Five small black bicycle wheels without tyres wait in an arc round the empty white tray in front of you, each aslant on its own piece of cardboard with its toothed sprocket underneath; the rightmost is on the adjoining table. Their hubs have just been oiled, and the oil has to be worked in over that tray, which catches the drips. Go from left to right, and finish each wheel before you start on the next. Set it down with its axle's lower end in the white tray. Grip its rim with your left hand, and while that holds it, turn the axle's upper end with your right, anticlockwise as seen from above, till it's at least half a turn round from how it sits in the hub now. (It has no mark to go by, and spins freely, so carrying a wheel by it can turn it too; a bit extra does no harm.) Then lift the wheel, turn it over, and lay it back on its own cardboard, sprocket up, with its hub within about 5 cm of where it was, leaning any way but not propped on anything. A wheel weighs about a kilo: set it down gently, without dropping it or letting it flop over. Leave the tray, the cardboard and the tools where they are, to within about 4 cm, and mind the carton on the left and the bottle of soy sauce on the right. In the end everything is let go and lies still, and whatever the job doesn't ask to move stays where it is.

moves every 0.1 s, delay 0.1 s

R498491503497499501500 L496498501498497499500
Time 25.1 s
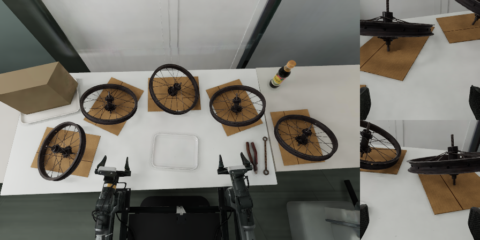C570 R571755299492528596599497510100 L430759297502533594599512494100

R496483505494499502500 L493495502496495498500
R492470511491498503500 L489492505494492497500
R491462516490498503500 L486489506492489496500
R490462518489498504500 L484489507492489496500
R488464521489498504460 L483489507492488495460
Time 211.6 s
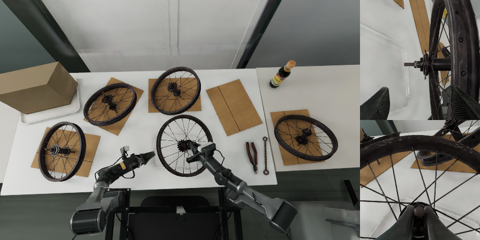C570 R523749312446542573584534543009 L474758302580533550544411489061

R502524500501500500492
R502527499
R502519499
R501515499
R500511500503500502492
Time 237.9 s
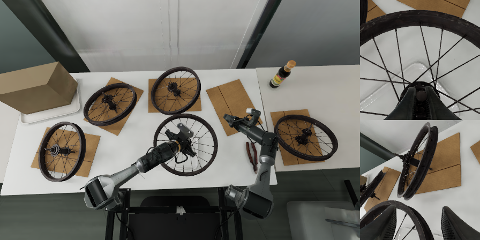C570 R566729340444549567572568511044 L518737315541579545574500433009

R500463506497512523500 L495452508492490470492
R500463506497511523500 L495449511493488469492
R501463506497511523500 L496447514493487469492
R502463506497511523500 L496446516493486468492
R504463506497512522500 L499445518493485468492
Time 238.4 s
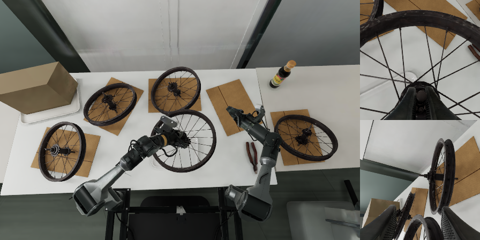C570 R565715343443534575545589494044 L509725319555571544580472447009

R505463506497512522500 L501442519493484468492
R506465506498512521500 L504440520492484468492
R506467506498511521500 L506438521491483467492
R504473505499509517500 L510439521489484466492
R503478504499506513500 L513444522487485467492
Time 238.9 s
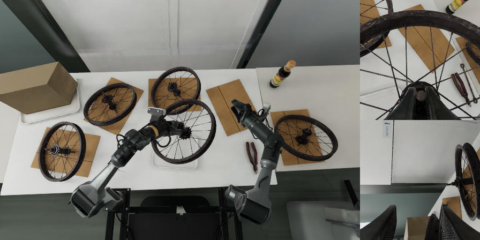C570 R567704345447523582516597483044 L505713327561561550579450465009

R502485502500504507500 L517452524484487468492
R502490501501502503500 L519458526482488468492
R501493501 L522463530481489468492
R501494501 L524465533481490467492
R501494501 L525468537483492466492
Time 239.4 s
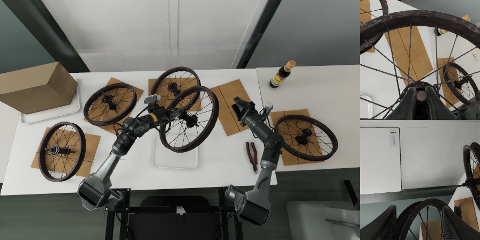C570 R567701345449520584507598481044 L507706339566556550569429489009

R501494501 L524470540484494465492
R500495501 L520470529488495469492
R500497501 L519470530489496469492
L519469533490496467492
L516465528491496469492
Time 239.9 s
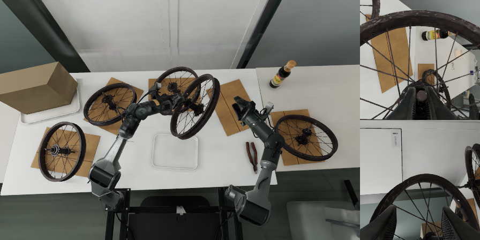C570 R568699346449519584507598482044 L512709353574549545553416504009

L518466530490495467492
L520466532488495465492
L527467528486497463492
L529467522485498463492
L525465512486498468492
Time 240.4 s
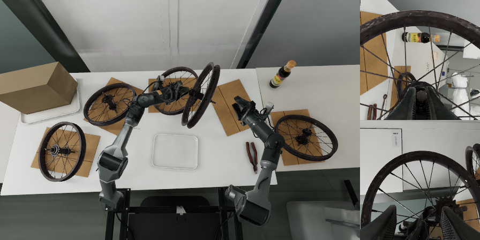C570 R567699346449519584507598483044 L519713367583536543533407514009

L524462502487500472492
L522459496489501474492
L522458491489502475492
L521457488489502476492
L518457489489501477492
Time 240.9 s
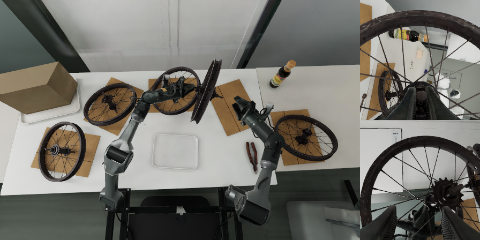C570 R567699346449519584507598483044 L526716371587527541520404521009

L513457490490501479492
L511457491490500480492
L512458490489501480492
L512458489489501479492
L511458489489501480492
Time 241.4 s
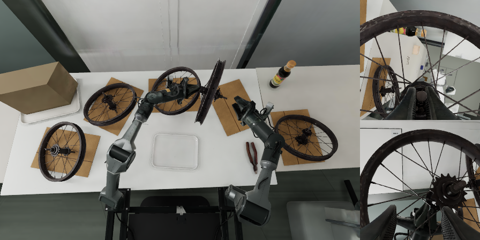C570 R567699346449519584507598483044 L530716370589525539517404524009

L509458489490501480492
L508458489491501481492
L506457490491500481492
L505457491492500482492
L504458491492500482492
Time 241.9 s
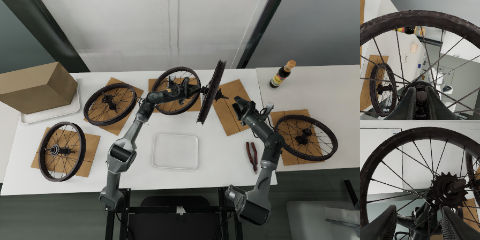C570 R567699346449519584507598483044 L531716370589524538515404525009

L504458491492500482492
L504461491492500483492
L503465492494501486492
L502472493496501489492
L501481494497501492492
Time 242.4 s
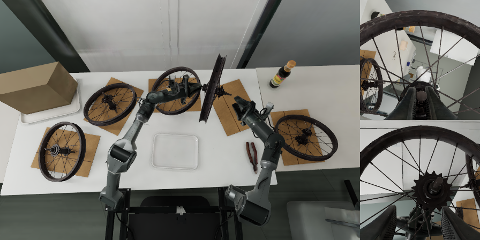C570 R567699346449519584507598483044 L532710369591517538505405530009

L501490496497501495492
hold
L501505501
L500506502
L500506501
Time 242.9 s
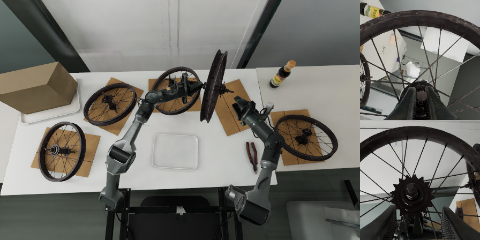C570 R567699346449519584507598483044 L533704368592512538499405532009

L501506501
L501506501
L501505501
L501504501
L501503500
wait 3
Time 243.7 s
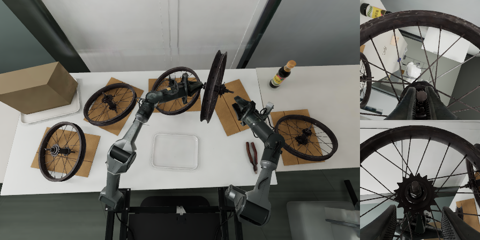C570 R567699346449519584507598483044 L533706368592512538499405532009

hold
R496500509
R491500518
R490502524500500499500
R491504524
R493504520
R494504516501500500500
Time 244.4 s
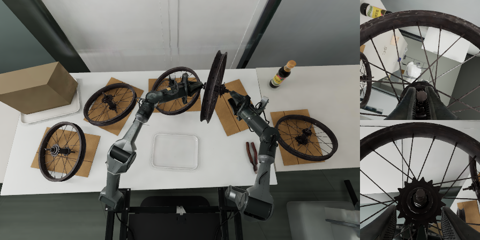C570 R563699352449519584508598483044 L533706368592512537500405532009

R496503513
R496503511
R497503510
R497503509
R496503509
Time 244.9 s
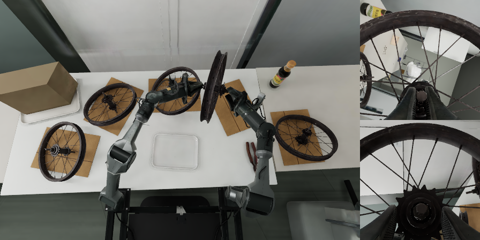C570 R561700357449518584507598484044 L533706368592512537500405532009

R496503509
R498503506500500498460
R500502504500500498460
R500502502500499499472
R501501501500500499485
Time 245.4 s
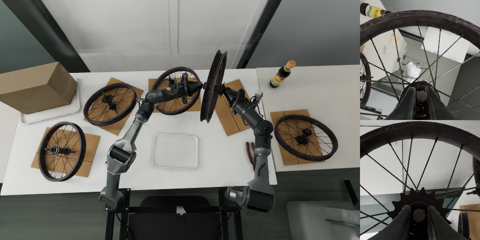C570 R559700359449518584508598484016 L533706369592512538499405533009

R501501501500500499485
R501501501500500499485
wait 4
R500492499502500500490 L500506501500500501540
R499484497504500501490 L501512502500500503540
R499470495506500502490 L492513499500500504540
R498455493508501503490 L483518497500501505526
R498449492508501504490 L474525491500500508511
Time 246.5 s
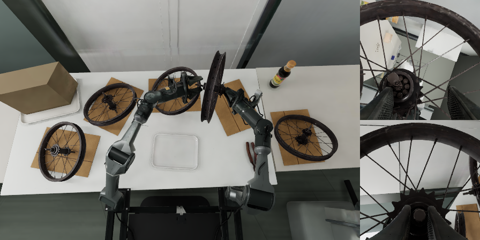C570 R559702360448520583509598482016 L532701367592508538495406533054

R496441490509501507490 L468545493499499514500
R495436488510501509490 L476564499496499517500
R498446489509501507490 L487575495495496524500
R497452489509500507490 L497574500495497522500
R500462492507500503490 L499576494496494526500
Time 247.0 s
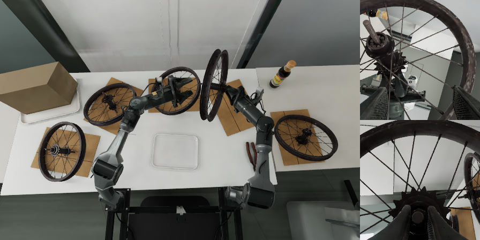C570 R561701361450525583516597480016 L520689356591506541493404528065

R500462492508501504490 L501573502496495523500
R506471496506502500490 L500577497496492525500
R505466495508502501490 L501573503497494522500
R509473499507503497490 L499576498498492525500
R505468497508502500490 L499572504497495522500
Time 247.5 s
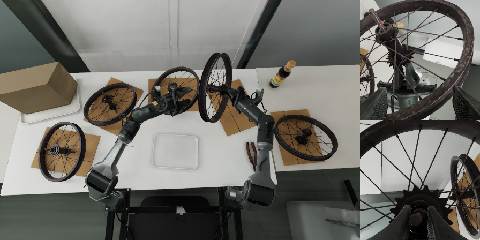C570 R563707362451533581524594476016 L519693349586517549504404527065

R503463496509502501490 L499570506497496521500
R508469499508503498490 L497575500499493522500
R505464498509503499490 L497573503499494520500
R510472501507503496490 L496577495501492522500
R511473503507503495490 L496576495502493522500
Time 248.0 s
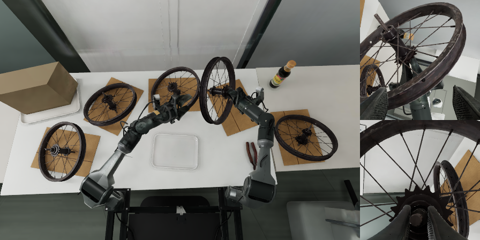C570 R567714364455542579534590472016 L517698343579524556510404526065

R513477505507503493490 L493582491503493523500
R509469503509503497490 L496574498502496521500
R510470504508504496490 L495577495503496520500
R513473506508504494490 L493580491504495520500
R510467505509504496490 L495575494503497520500
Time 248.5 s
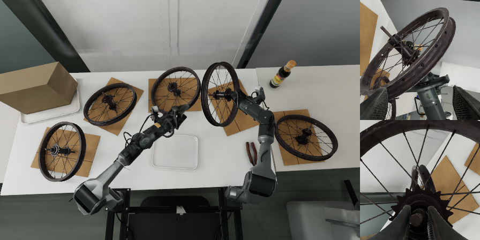C570 R572723366460553575547582467016 L514707336572527565514404524065

R506461503511504500490 L498564500502499519500
R509464505510505498490 L494566498504500519500
R513469508510505494490 L488575492506499520500
R511466507510505496490 L491572494504500519500
R514471510509505494490 L490574492504500520500
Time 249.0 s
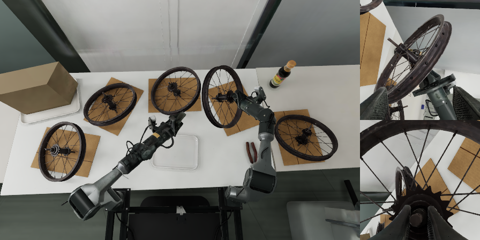C570 R576730367464560572555575465016 L510716332566527570517404520065

R512466509511505496490 L493565494504501519500
R516469511511505493490 L489568488507504518500
R520475514510505490490 L485572483508506517500
R524479516509505488490 L484574478508508516500
R527483517508505486490 L481573477509510517500
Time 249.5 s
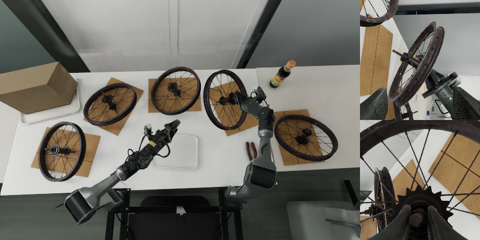C570 R581738368470568567565566462016 L504726327564524573520403514065

R529484517508505485490 L477570478508511517500
R528481518509505485490 L477566479507512517500
R529481519510505485490 L476565476505513518500
R530481521510504484490 L474565473504514518500
R525475520511504486490 L479561475501513517500
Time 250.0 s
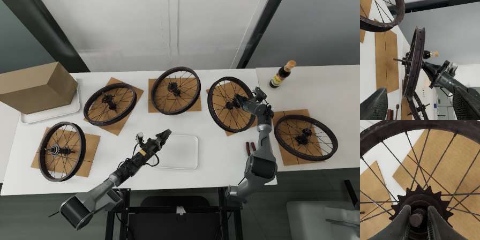C570 R590753370483578560577548459016 L493736321567518572525403500065

R522470519512504488490 L479561472499515517500
R519466519513503489490 L477562468498516517500
R514458519515503492490 L484558470497514516500
R510453518516504494490 L486557467495515516500
R508449517517504496490 L485554467493514515500
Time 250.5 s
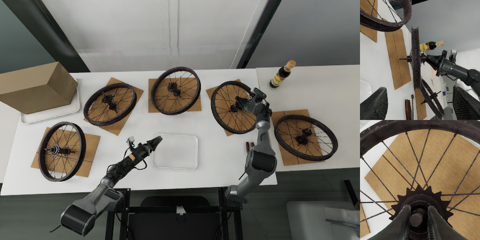C570 R596761372491583555583537458016 L483743316572517567531406491065

R506448517517504497490 L484554466492514515500
R506448516516504497490 L492552469491512513500
R506448516516504497490 L494549470491511512500
R505452514515504497490 L493547471491510511500
R503462510512504498490 L493546471490510510500
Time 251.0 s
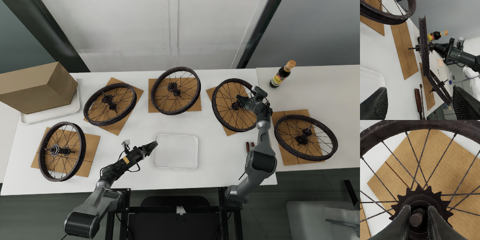C570 R597756374494580560584537460016 L477746311576521562536408486065

R501477506507502500490 L495546471489510510500
R499493502 L496544471489510509500
R498503500 L498543473489509508500
R499506498 L499542473489509508500
R500506498 L498541473489509508500
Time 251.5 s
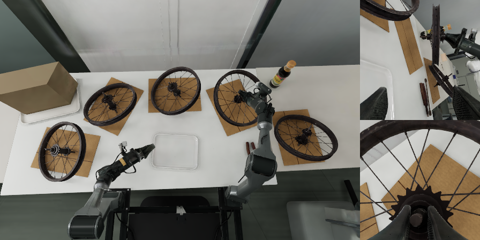C570 R598747377496573568583540461016 L474748309577523560539409484065

R500505499 L498541473489509508500
R500505499 L500540474488508507500
R500504499 L503539475488508506500
R501503500 L503538477488507505500
L503538478488507505500
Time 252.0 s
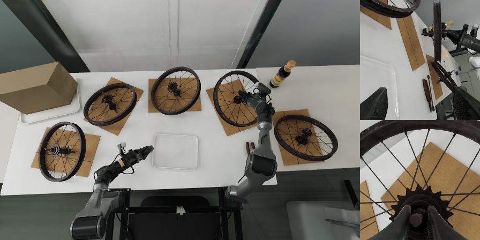C570 R598748377496574567583540461016 L473749307578524558541410483065

L503539478488507505500
L504539478488507506500
L503533481490506505500
L502523487493504504500
L501513493496502502500
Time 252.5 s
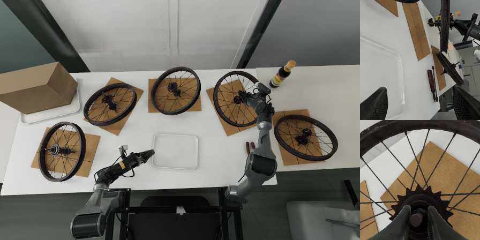C570 R598748377495574567583540461016 L473754303579529554542411486065

L500506497
L500502499
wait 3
R500506500499502502490
R499512500498503505490
R499523500496505508490
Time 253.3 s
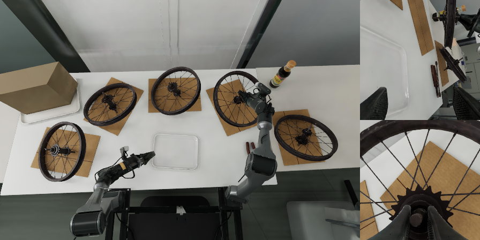C570 R598749377495574567583540461016 L474757302580532551544411488065

R500530500496506511490
R500525500497506509490
R500523501498505506490
R501518502499504504490
R501515502500503503490
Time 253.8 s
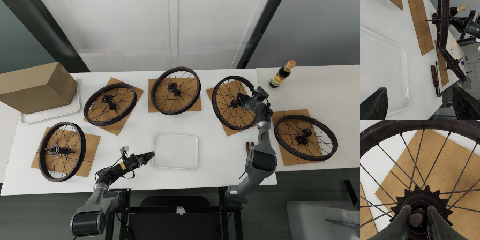C570 R597759376492578562576545454016 L474757302580532551544411488065

R500510502500502503490
R500510501
R500510500
R500511499
R500511499
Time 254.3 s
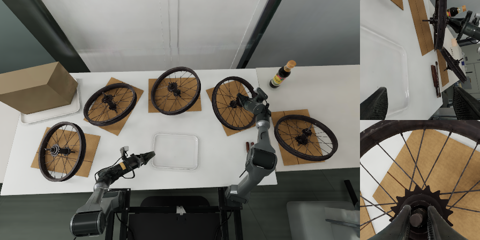C570 R598763377491577563574547452016 L474758302580532551544411489065

R499511498498501501490
R498511497
R498510497498500501490
R498508497
R497507497
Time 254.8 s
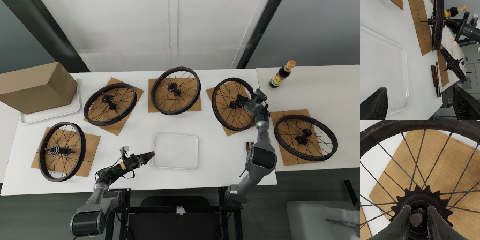C570 R598765376491578562574547452016 L474758302580532551544411489065

R498507497
R498507497
R497507497
R498507497
R498507497
R498506497
R497506498
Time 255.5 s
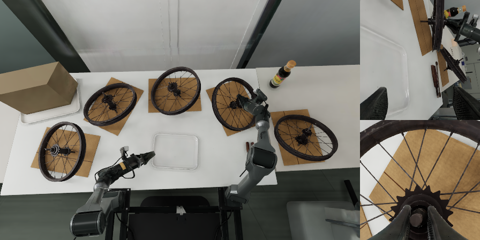C570 R598765376491577563573547451016 L474758302580532551544411489065

R497505498
R498505498
R498505498
R498504498
R498504498
R498504498
R498504498
R499504498
R499503498
R499503499
R499503499
R499503499
R499503499
R500503499
R500503499
R500502499
R499502499
R499502499
R500502499
R500502499
R499502499
R499502499
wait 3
R500501499499500500529
R500501499499500500529
R500502499499500501522
hold
R499502500
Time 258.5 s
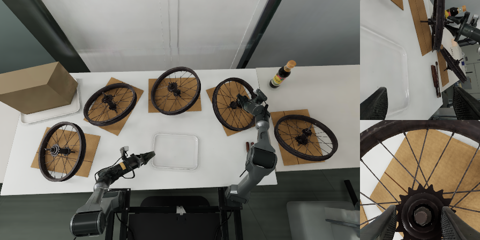C570 R598765376491577563573548451044 L474758302580532551544411489065

hold
hold
R500494493
R501487486
R508475474499500499500
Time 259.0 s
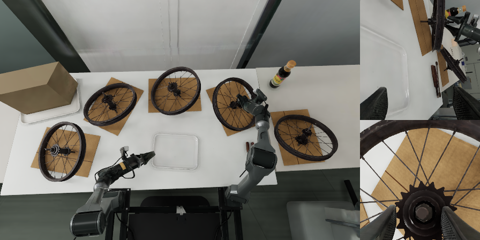C570 R597764376491577563573548452044 L474758302580532551544411489065

R516468464498500497500
R527476463495501495500
R534487467493501493500
R538495470492501492500
R540497475493500491500
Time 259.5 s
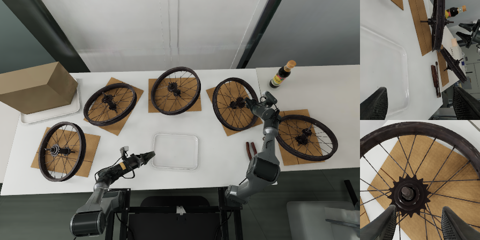C570 R606754364495580560576542450044 L474758302580532551544411489065

R542496478493500490500
R543496479493500490500
R530498485495500493500
R530501485495500493500
R534503484493499492500
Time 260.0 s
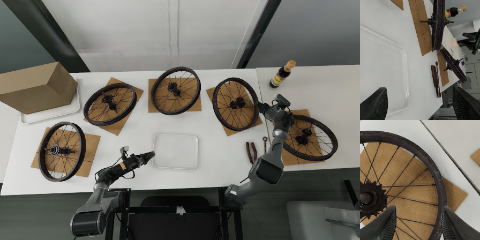C570 R621751357505584553580529447044 L474758302580532551544411489065

R541503482492499491500
R531505486494500493500
R531505486494500494500
R535505485493500493500
R542504482492500491500
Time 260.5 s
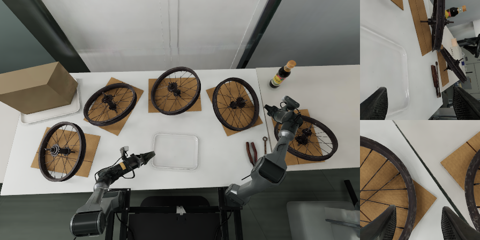C570 R634751352513587548582517446044 L474758302580532551544411489065

R531504486493500493500
R531504485493500494500
R535504484492500493500
R542504481492500491500
R531505485493500494500
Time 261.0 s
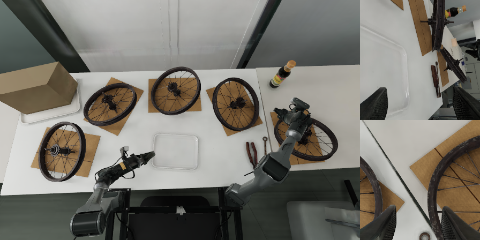C570 R646751348522588541583505445044 L474758302580532551544411489065

R531505484493500494500
R534504483492500493500
R540503480492500491500
R532503483493500493500
R529503484494500494500
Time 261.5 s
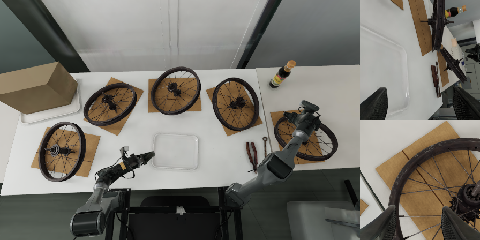C570 R661751341533588533583490445044 L474758302580532551544411489065

R526504486494500495500
R526504486494500495500
R523504487495500496500
R519504489495500496500
R514504492496500498500
